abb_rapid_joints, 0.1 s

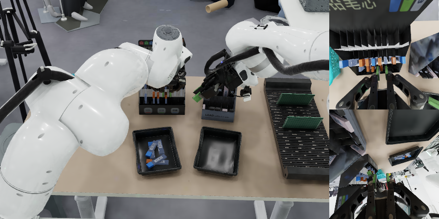R joints 21 15 2 -109 52 129 93, 571 -33 143, -1 67 -75, -98 14 13, 29. L joints -64 30 39 -101 -11 141 -25, 646 75 86, 34 1 -94, 2 -100 0, 16. Camera -405 53 968, 74 2 -68, 3 -100 0
T_ROB_R: MoveAbsJ [21.2,14.8,2.4,-109.2,52.1,129.4,92.8], vmax, fine, tool0;
T_ROB_R: g_MoveTo 29.1;
T_ROB_L: MoveAbsJ [-64.1,30.1,38.8,-100.9,-11.2,141.0,-25.4], vmax, fine, tool0;
T_ROB_L: g_MoveTo 16.1;

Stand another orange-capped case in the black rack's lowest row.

T_ROB_R: MoveAbsJ [23.4,14.5,2.5,-109.1,46.6,129.2,93.7], vmax, fine, tool0;
T_ROB_R: g_MoveTo 29.5;
T_ROB_L: MoveAbsJ [-64.3,30.1,38.9,-100.9,-11.0,140.7,-25.6], vmax, fine, tool0;
T_ROB_L: g_MoveTo 17.1;
